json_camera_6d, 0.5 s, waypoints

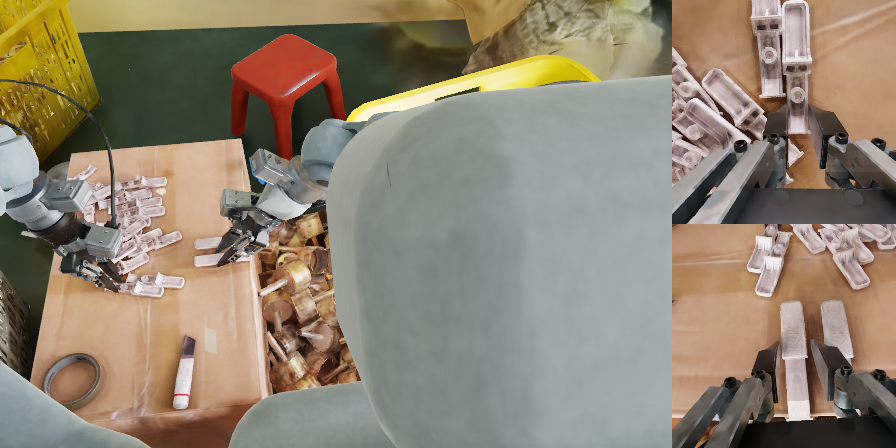R -204 57 1010, -67 56 48, -20 -76 61, 28. L -381 105 985, 26 63 73, -14 77 -62, 16. Camera 845, 0 -63 -78
{"right": {"position": [-0.204, 0.057, 1.010], "rotation": [-0.712, -0.318, -0.626, -0.197, -0.765, 0.614], "gripper": 0.028}, "left": {"position": [-0.381, 0.105, 0.985], "rotation": [0.957, -0.057, -0.285, -0.138, 0.772, -0.620], "gripper": 0.016}}

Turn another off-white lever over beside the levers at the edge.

{"right": {"position": [-0.194, -0.002, 0.917], "rotation": [-0.384, -0.681, -0.624, -0.166, -0.614, 0.772], "gripper": 0.036}, "left": {"position": [-0.353, 0.039, 0.891], "rotation": [0.714, -0.515, -0.474, 0.188, 0.793, -0.579], "gripper": 0.000}}
